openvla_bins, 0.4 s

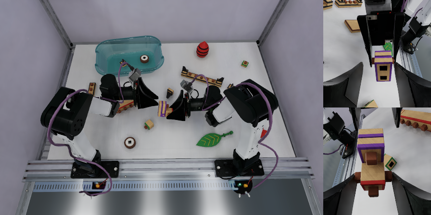R 32 25 860, -100 5 0, -2 -47 88, 54. L -26 -33 835, 100 -4 1, 3 53 -85, 52. Camera 872, -1 -48 -88

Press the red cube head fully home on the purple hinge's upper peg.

125 125 130 123 131 129 120 100 108 116 131 126 122 154
